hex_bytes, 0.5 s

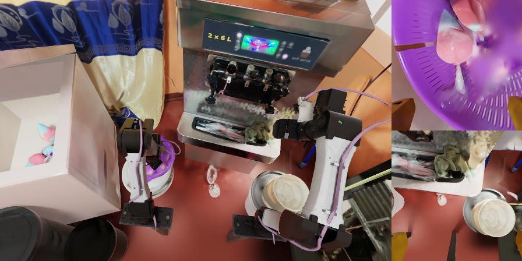R 351 576 359, 6 87 48, 99 -1 -10, 94. L -238 1011 452, -36 88 31, 69 48 -54, 85. Camera 890, 2 85 53, 100 -2 0

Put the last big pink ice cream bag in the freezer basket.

80080080080080080000080A8168E77EE81684517F
